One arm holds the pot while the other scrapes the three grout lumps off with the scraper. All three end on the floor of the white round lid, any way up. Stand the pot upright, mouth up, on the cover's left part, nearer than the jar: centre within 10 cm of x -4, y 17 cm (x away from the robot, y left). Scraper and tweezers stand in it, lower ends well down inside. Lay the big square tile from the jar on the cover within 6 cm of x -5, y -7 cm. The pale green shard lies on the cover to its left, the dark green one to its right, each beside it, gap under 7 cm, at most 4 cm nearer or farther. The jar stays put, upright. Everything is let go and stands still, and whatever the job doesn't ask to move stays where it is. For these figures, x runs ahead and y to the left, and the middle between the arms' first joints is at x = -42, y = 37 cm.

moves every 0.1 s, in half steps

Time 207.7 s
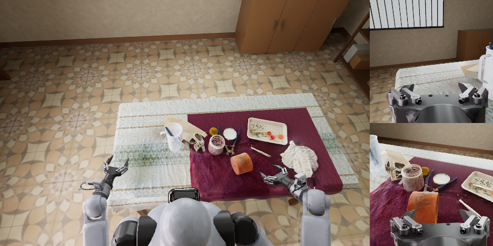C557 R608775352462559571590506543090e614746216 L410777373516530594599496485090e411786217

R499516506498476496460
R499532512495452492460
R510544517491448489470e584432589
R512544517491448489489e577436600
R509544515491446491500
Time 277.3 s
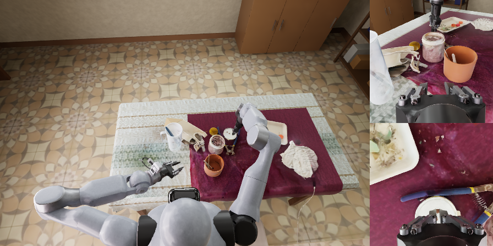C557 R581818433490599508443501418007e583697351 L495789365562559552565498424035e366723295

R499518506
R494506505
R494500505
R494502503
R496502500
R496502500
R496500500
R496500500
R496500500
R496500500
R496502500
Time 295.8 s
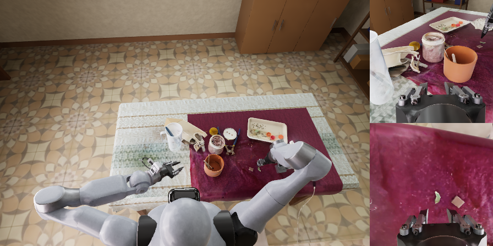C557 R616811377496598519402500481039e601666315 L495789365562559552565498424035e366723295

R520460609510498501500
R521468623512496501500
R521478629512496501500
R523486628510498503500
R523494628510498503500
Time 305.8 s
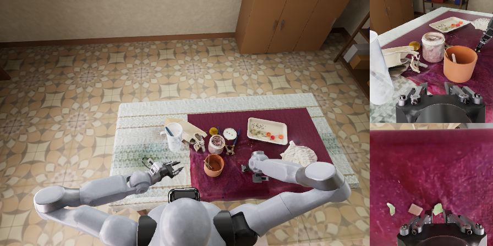C557 R592821370501596527400501500022e622681302 L495789365562559552565498424035e366723295

R500500500500500500514
R500500500500500500512
hold
hold
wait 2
R502464500
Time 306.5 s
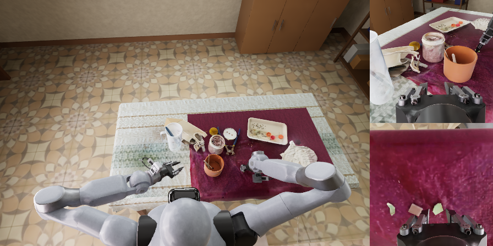C557 R592820370500596527400501500035e621679300 L495789365562559552565498424035e366723295

R504428500
R518404504
R534402503
R549400506
R555398507
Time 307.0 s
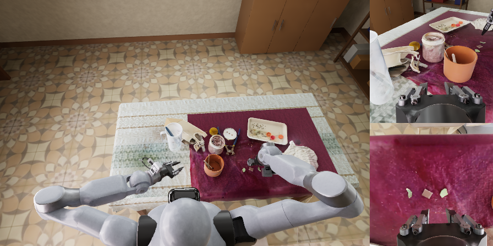C557 R598797371500596526400500499035e616667287 L495789365562559552565498424035e366723295

R537438507e465458469
R516478505e476476498
R504500496
hold
hold
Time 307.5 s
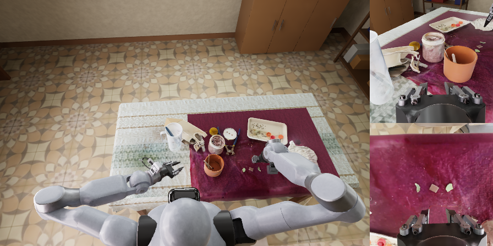C557 R602792371500596527400501499035e612662283 L495789365562559552565498424035e366723295

hold
hold
hold
hold
hold
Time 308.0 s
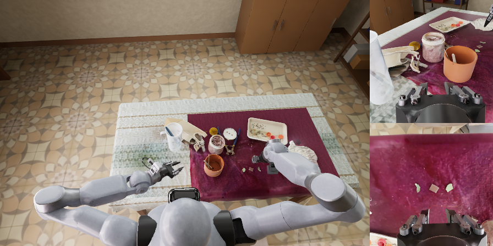C557 R602792371501596527400501500035e612662283 L495789365562559552565498424035e366723295

hold
hold
hold
hold
hold
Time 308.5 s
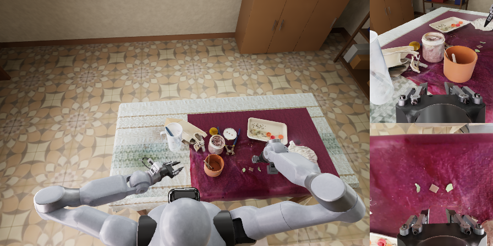C557 R602792371501596527400501500035e612662283 L495789365562559552565498424035e366723295

done
